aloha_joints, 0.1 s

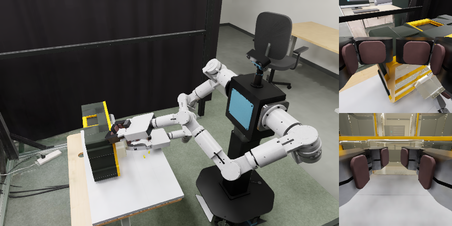R joints 133 -67 -7 84 -53 -77 -63, 739 -237 78, 100 0 4, 0 -100 -3, 36. L joints -149 -102 145 -77 -6 60 -39, 861 -78 324, 80 -47 -37, -52 -86 -2, 0. Torso joints 48. Base. Camera 895 1022 1174, -28 -78 -56, -94 34 0
[-2.605, -1.777, 2.528, -1.336, -0.111, 1.045, -0.674, 0.00, 2.322, -1.177, -0.125, 1.464, -0.931, -1.349, -1.105, 0.35, 0.048, 0.000, 0.000, 0.000]

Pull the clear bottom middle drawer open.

[-2.604, -1.777, 2.528, -1.336, -0.111, 1.045, -0.674, 0.00, 2.313, -1.173, -0.127, 1.479, -0.937, -1.361, -1.112, 0.35, 0.048, 0.000, 0.000, -0.001]
